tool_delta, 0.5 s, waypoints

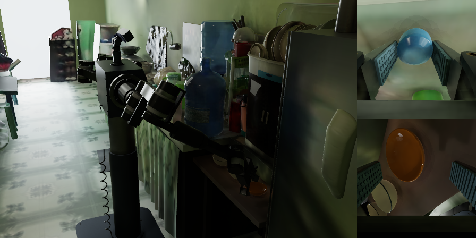R 344 832 1355, 33 79 51, -43 61 -67, 83. L -173 774 2409, 35 93 12, -32 0 95, 43. Camera 908, 0 34 94, 100 0 0

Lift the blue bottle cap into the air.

R500500500500500500501 L485500462500500500495
